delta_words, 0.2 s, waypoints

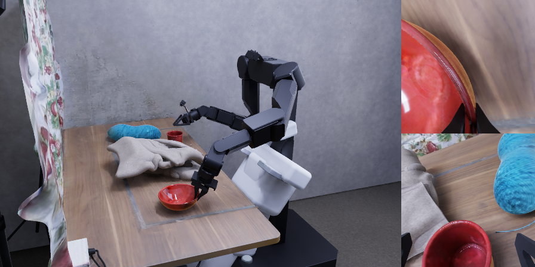R -138 668 1985, -87 37 -32, -21 31 93, 99. L -15 744 1297, -36 93 8, 92 37 -15, 8. Camera 793, 0 34 94, 100 0 0

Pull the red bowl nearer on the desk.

L right 31 up 36 away 5 tipnear 1 tipleft 2 close 8
